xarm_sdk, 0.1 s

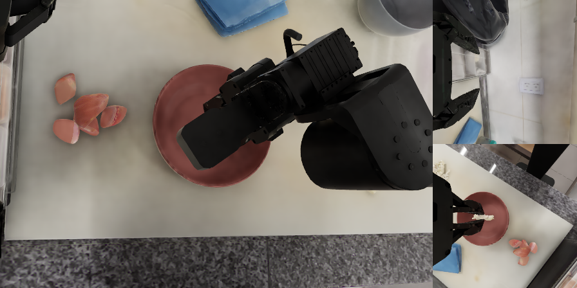R 294 -56 66, 1 0 -100, 85 53 1, 12. L 487 231 188, 95 -13 -28, -14 -99 -2, 95. Camera 147 193 716, 17 -35 -92, -6 -94 34
right.set_servo_cartesian([293.5, -55.9, 66.3, 179.6, 0.0, 122.3])
right.set_gripper_position(109)
left.set_servo_cartesian([487.2, 230.9, 188.4, -176.9, -73.7, -11.0])
left.set_gripper_position(850)

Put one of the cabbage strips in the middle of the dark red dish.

right.set_servo_cartesian([288.8, -57.0, 38.8, 180.4, -0.3, 122.1])
right.set_gripper_position(0)
